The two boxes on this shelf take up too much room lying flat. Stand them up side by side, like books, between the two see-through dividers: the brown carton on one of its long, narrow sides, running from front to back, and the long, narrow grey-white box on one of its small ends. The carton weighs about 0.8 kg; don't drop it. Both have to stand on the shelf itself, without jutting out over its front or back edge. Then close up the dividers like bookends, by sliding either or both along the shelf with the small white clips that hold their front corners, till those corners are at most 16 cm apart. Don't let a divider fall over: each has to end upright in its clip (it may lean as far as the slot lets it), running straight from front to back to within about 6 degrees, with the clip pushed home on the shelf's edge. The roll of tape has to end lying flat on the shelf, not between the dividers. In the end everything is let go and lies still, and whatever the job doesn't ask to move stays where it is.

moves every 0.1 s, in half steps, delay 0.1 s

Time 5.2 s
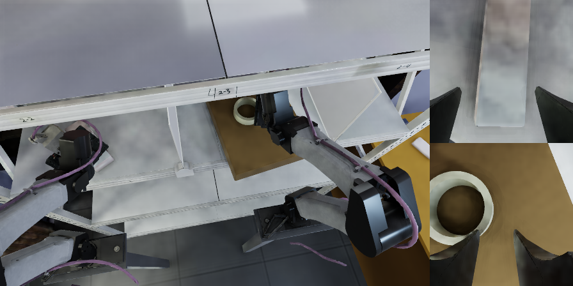C564 R541674364505559580600499495041 L394686336448554567568478570087

L501502494491504529500
L503506492489504527500
L503506494491504525500
L500500496493502527500
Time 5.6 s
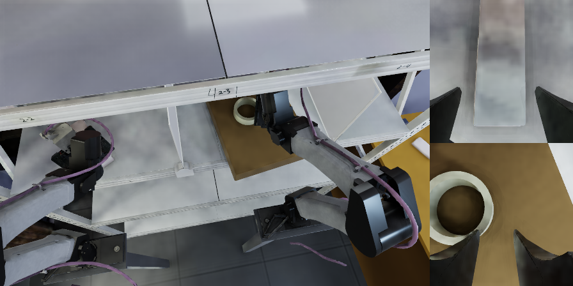C564 R541674364505559580600499495041 L396687336446550567573488567087

L498498496493502529500
L495496493494500523500
L491496493496498518500
L490494495499496512500
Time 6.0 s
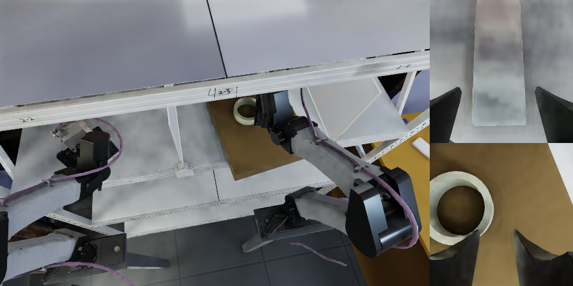C564 R541674364505559580600499495041 L397687337443547567575497566087

L494496495499498508500
L496496498499498506500
L496496498499498506500
L496496498
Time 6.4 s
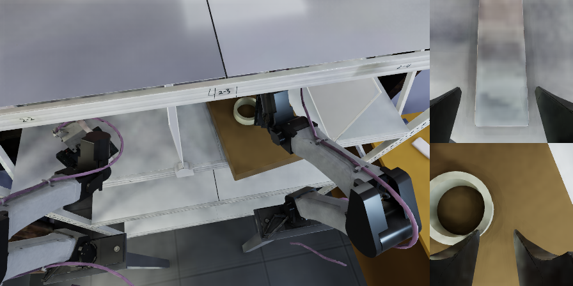C564 R541674364505559580600499495041 L396687336441545567575499566087

L498498498
hold
hold
hold
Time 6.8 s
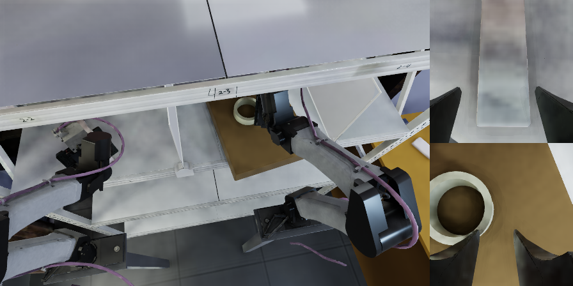C564 R541674364504559580600499495041 L396687336440544566574501567087

hold
R509502513494504499500 L488496521500498496500
R515504528490508499500 L474492540501494490500
R510512539484506500500 L473504552499496486500
R503516547480506502500 L478512556498498482500
